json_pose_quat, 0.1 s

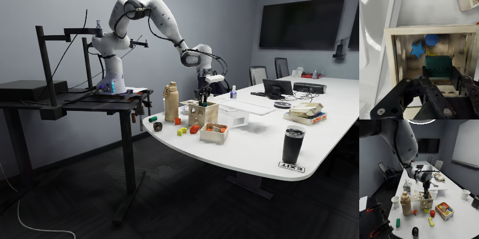R 606 -111 150, 0 2 -100, -65 -76 -2, 40. Camera 612 -1441 490, -11 94 -32, 99 11 0
{"arm": {"position": [0.606, -0.111, 0.150], "rotation": [0.011, -0.937, 0.349, 0.003], "gripper": 0.040}}

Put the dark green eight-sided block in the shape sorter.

{"arm": {"position": [0.605, -0.113, 0.153], "rotation": [0.001, -0.940, 0.341, 0.003], "gripper": 0.000}}
